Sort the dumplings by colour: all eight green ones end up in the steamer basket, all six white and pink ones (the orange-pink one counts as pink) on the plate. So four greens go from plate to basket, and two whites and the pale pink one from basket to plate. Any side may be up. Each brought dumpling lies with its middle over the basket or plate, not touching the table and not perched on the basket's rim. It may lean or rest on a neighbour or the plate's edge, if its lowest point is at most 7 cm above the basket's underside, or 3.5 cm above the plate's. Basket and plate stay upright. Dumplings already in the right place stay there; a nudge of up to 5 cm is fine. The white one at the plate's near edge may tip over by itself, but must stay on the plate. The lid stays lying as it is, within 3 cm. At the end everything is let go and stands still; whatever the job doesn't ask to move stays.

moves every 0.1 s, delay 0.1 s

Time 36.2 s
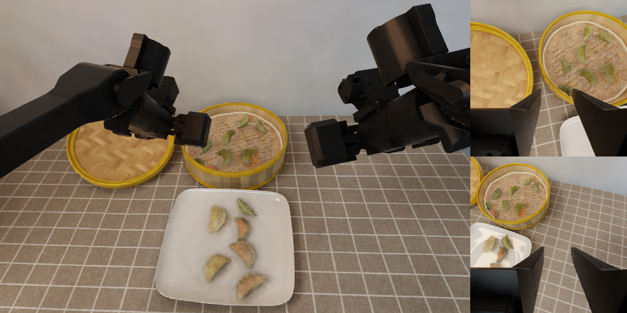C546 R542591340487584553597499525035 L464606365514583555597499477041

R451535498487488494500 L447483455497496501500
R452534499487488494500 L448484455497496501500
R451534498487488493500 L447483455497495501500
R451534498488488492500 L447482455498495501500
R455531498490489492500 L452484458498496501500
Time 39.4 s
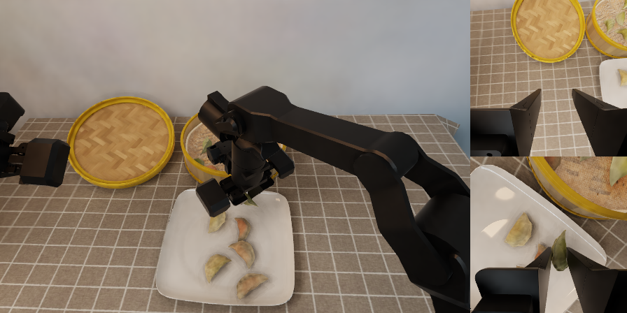C546 R502626340496599512585497553017 L420590329506587549599500489041

R500491499
R500497500
hold
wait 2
R502496506501499501490
R504492513503499501490
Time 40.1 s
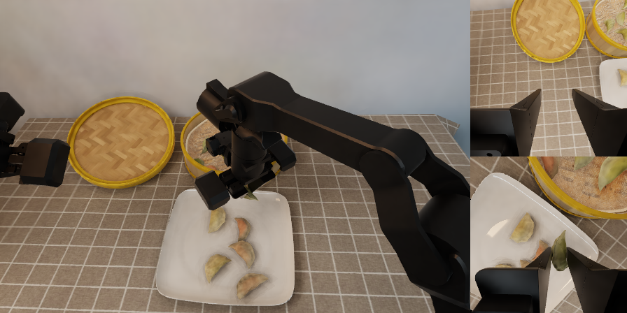C546 R502622340496599512585497553017 L420590329506587549599500489041

R510484528506497503490
R515478540508495504490
R518476551511494506490
R519477554512494506490
R516484547512495506490
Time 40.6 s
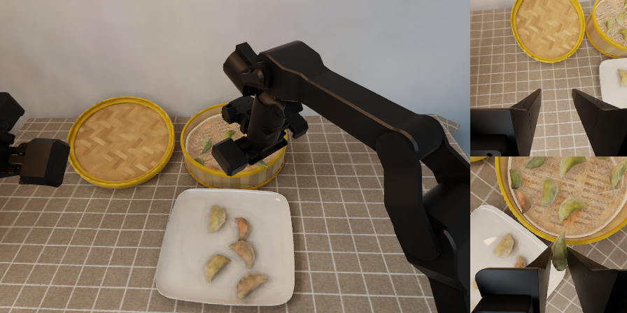C546 R509613358488596524581496558017 L420590329506587549599500489041

R513491539511496506490
R509500533509496505490
R509503531508496504490
R508515530505497503490
R506526529503497502490
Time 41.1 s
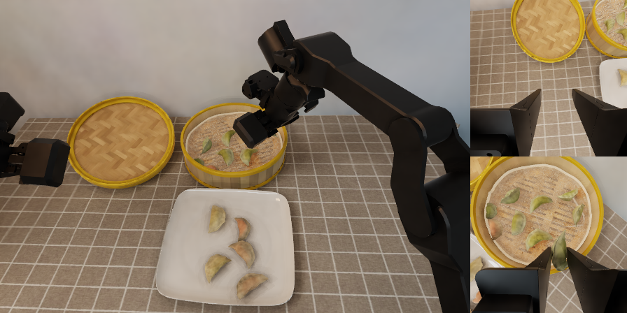C546 R515613378477590538578493563017 L420590329506587549599500489041

R501530519500498500490
R499527510498499499490
R496520504
R498518503
R499511502
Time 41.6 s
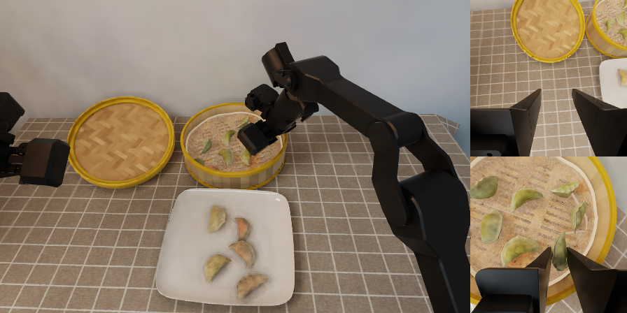C546 R516625384477590536576494564017 L420590329506587549599500489041

R498508501
R500503501500500500519
R499501500500500500519
R500501500500500500516
hold
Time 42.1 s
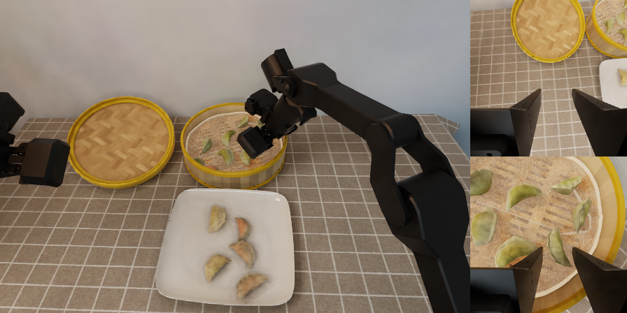C546 R515628384477590536576494564037 L420590329506587549599500489041

hold
hold
hold
R501491498
R501484496
R491476485501491503485
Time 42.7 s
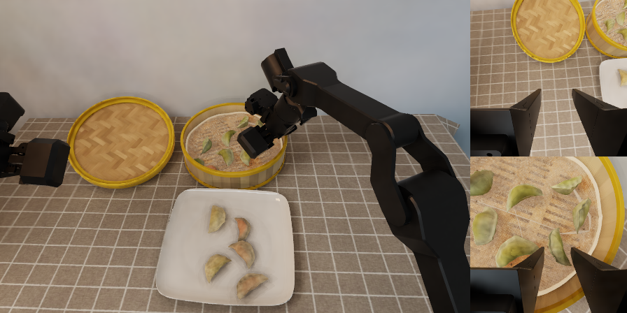C546 R516626384477590536576494564035 L420590329506587549599500489041

R480472476501482505485
R468479467501474507495
R461488463501471508508
R462496465501471508500
R466497468500473507500
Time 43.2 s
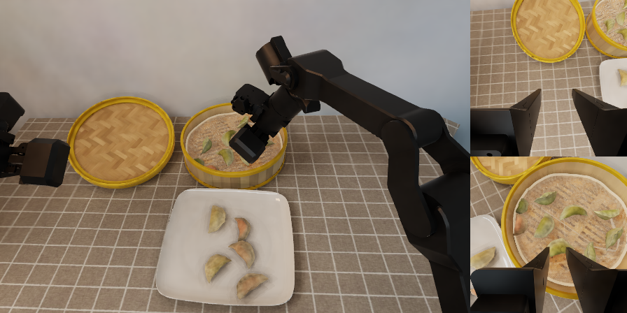C546 R502616370455586525549500587020 L420590329506587549599500489041

R477497478500482504500
R485498486501490501500
R494499495501496500500
hold
hold
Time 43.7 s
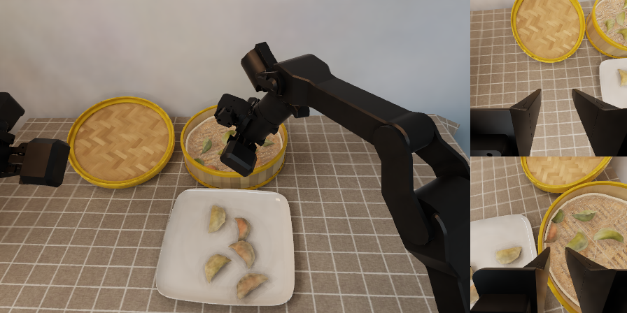C546 R493615362447583514528502596019 L420590329506587549599500489041

hold
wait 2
R492501500
R484502502499501500500
R475509504499501501500
R471517506499500502500
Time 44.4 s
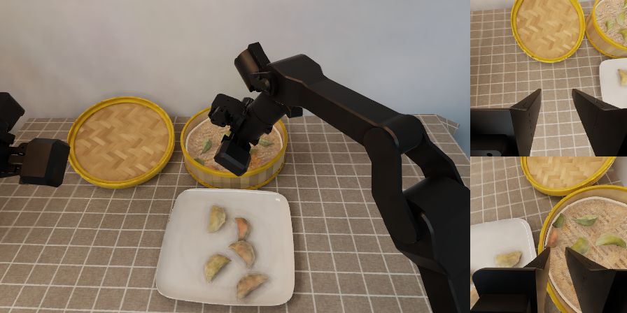C546 R489616363446583513528502596019 L420590329506587549599500489041

R478521506
R486523505
R491519504
R493517503
R495511501
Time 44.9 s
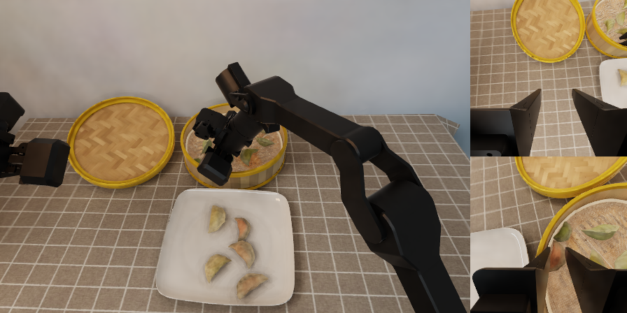C546 R481626365445583513528503596019 L420590329506587549599500489041

R497507501
R499505500
R500503500
R503503504
R505501509501501500500
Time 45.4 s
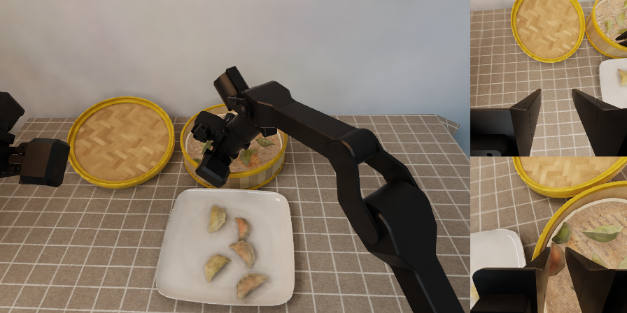C546 R480628365445582513528503596019 L420590329506587550599500489041

R506500510
R507502510502501500500
R512502506500514493518
R515503501498526486518
R510505499498520489508
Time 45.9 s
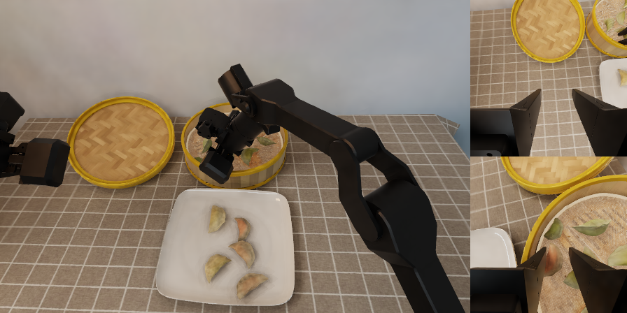C546 R483628369451585520538500592035 L420590329506587550599500489041

R504507500500507496500
R501507500
R501507500
R501506499499500499492
R501505499499500499492
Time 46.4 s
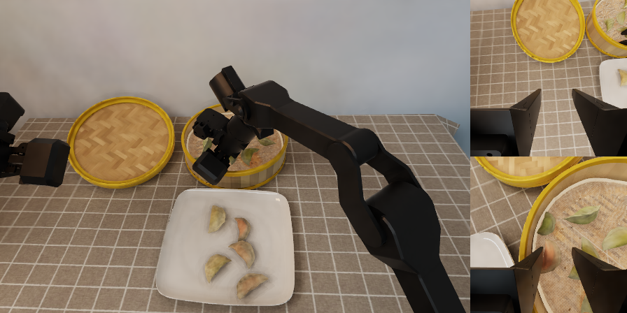C546 R485629369459588526549497587035 L420590329506587549599500489041

R501505500499500499485
R501500501500500500485
R502494500500500500486
R504488501500500500487
R507476501501500501492
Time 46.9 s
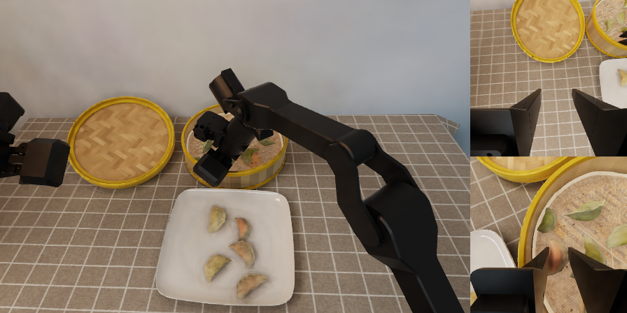C546 R486629369460588524549498587022 L420590329506587549599500489041

R508466500503500502492
R506471500503501502492
R505481501502501502490
R502492500
R501498500
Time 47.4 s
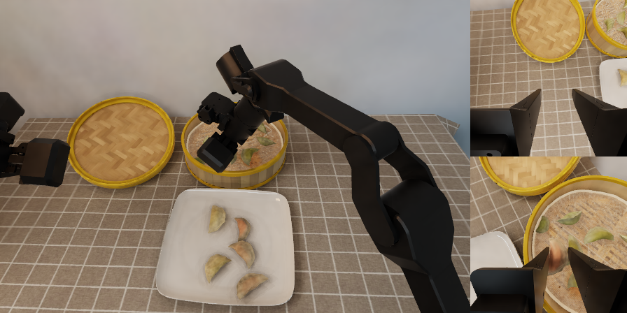C546 R488618369458587528550496587022 L420590329506587549599500489041

hold
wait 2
R498499491
R496498482
R493500462
R491500446499500499490
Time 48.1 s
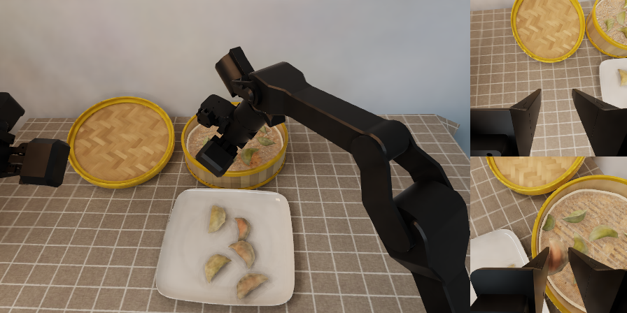C546 R488617362458587527550497587022 L420590329506587549599500489041

R490502436
R489502434
R491506443
R493506452499500500490
R492519460
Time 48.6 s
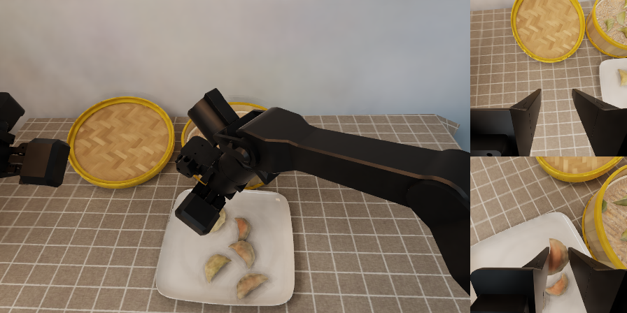C546 R483618334459587527549496587022 L420590329506587549599500489041

R490529464
R492534480
R495531495
R497525502
R497521501
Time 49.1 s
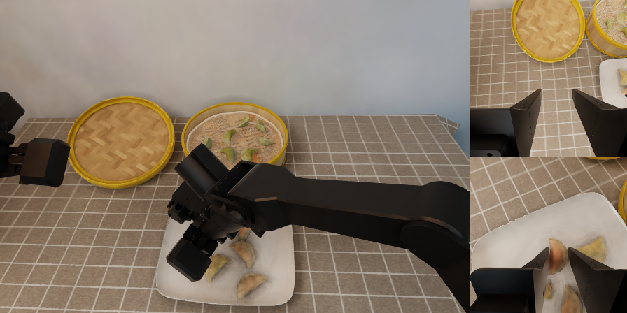C546 R479631323459587526549497587022 L420590329506587549599500489041

R498513501
R499509502
R500504501500500499516
R501502500500500499516
R500500500500500500513
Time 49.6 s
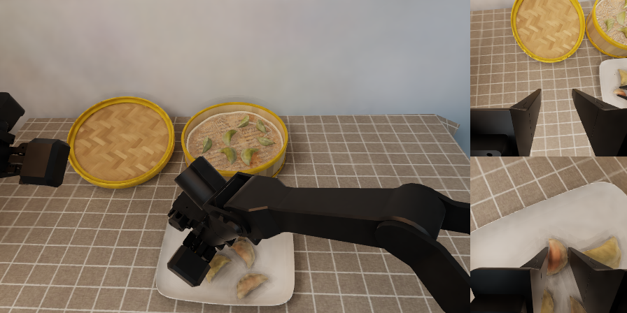C546 R478637323459587526549497587032 L420590329506587549599500489041

hold
hold
hold
R502492499
R503483498
R508462497500501500540
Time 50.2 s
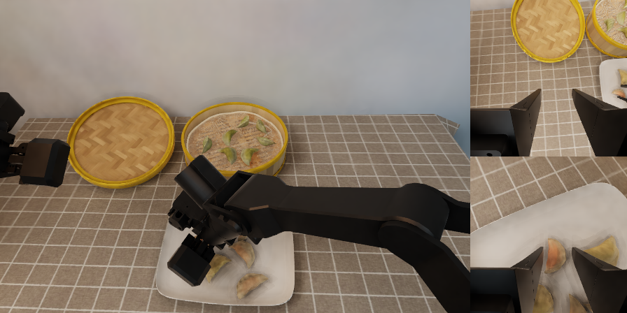C546 R479635323459587526549497587037 L420590329506587549599500489041

R511446495500501500540
R523441504499507500535
R533445513498512500514
R542453522498517500500
R544458527498519500500
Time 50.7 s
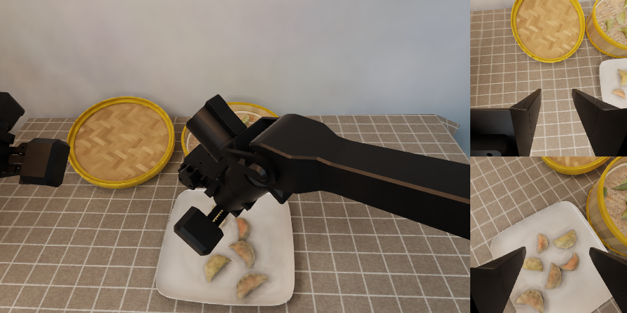C546 R489610326462588529559498581084 L420590329506587549599500489041

R541464527498519500500
R538467525498518500500
R527477517498512501500
R517486510499508501500
R507494505500503500500
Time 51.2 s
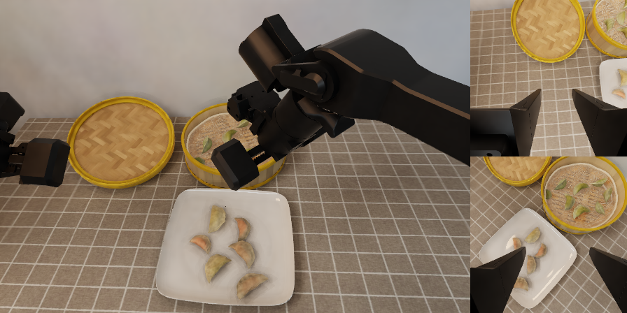C546 R507593338472589536579500561084 L420590329506587549599500489041

R501497501
hold
hold
hold
hold
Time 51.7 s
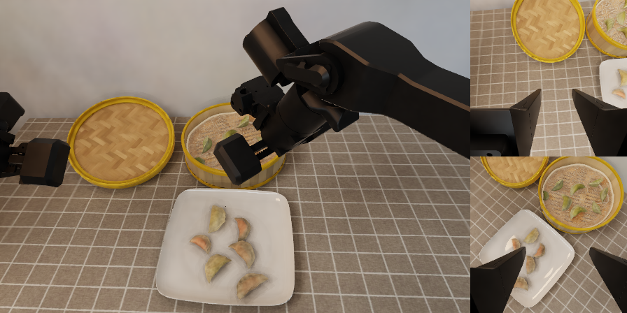C546 R508593338472589537580501560084 L420590329506587549599500489041

hold
hold
hold
hold
hold
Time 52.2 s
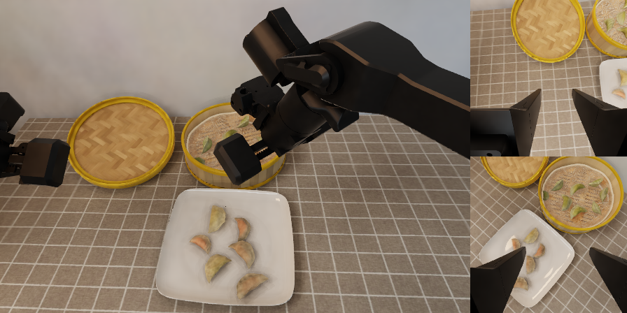C546 R508593338472589537580501560084 L420590329506587549599500489041

hold
hold
hold
hold
hold
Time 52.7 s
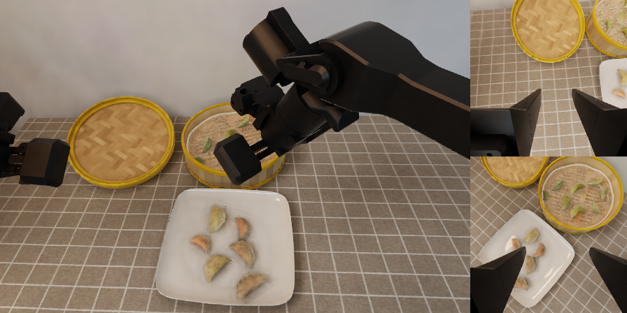C546 R508593338472589537580501560084 L420590329506587549599500489041

done
